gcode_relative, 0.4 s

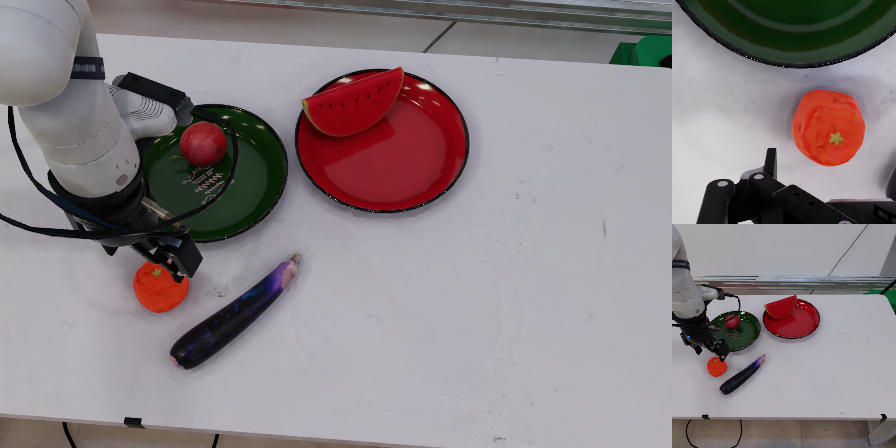R 350 198 81, 0 0 -100, 20 -98 0, 88. Camera 198 -174 813, 39 26 -88, 57 -82 0

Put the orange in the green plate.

G91 G1 X1.7 Y-1.7 Z-33.7 A0.0 B-0.1 C0.0 S88.8
